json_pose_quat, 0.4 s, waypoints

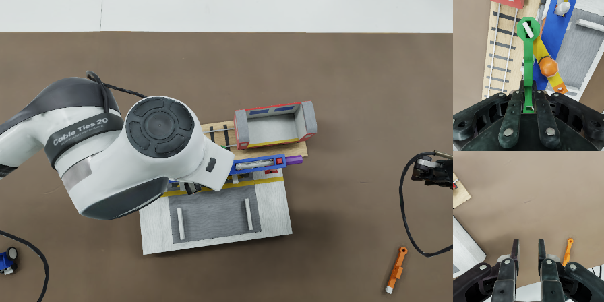R 495 -383 259, 0 0 -100, -36 -93 0, 23. L 524 93 209, -2 3 -100, -93 -37 0, 12. Camera 454 15 873, 15 -1 -99, 0 -100 1
{"right": {"position": [0.495, -0.383, 0.259], "rotation": [0.001, -0.983, 0.182, 0.000], "gripper": 0.023}, "left": {"position": [0.524, 0.093, 0.209], "rotation": [0.008, -0.827, 0.562, 0.016], "gripper": 0.012}}

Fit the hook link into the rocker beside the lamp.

{"right": {"gripper": 0.022}, "left": {"position": [0.518, 0.091, 0.208], "rotation": [0.010, -0.846, 0.533, 0.013], "gripper": 0.000}}
